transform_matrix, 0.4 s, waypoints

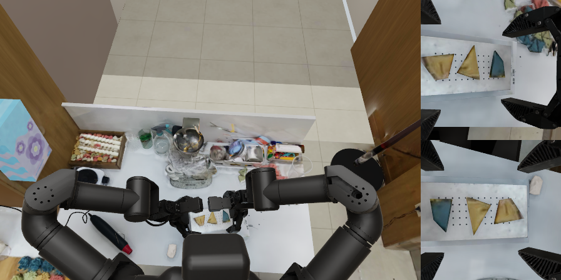R 300 -49 168, -5 28 -96, 98 18 0, 107. L 274 51 179, 10 -54 -84, -98 -19 0, 108. Camera -6 7 1316, 49 2 -87, 6 -100 1
right matrix: -0.175 0.983 -0.053 0.300 0.943 0.183 0.277 -0.049 0.282 -0.002 -0.960 0.168; gripper: 0.107
left matrix: 0.162 -0.981 0.103 0.274 -0.822 -0.192 -0.536 0.051 0.545 0.002 -0.838 0.179; gripper: 0.108

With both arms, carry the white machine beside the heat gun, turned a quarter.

right matrix: -0.178 0.982 -0.059 0.300 0.923 0.187 0.338 -0.053 0.343 0.006 -0.939 0.166; gripper: 0.108
left matrix: 0.163 -0.981 0.102 0.276 -0.823 -0.192 -0.534 0.043 0.544 0.003 -0.839 0.173
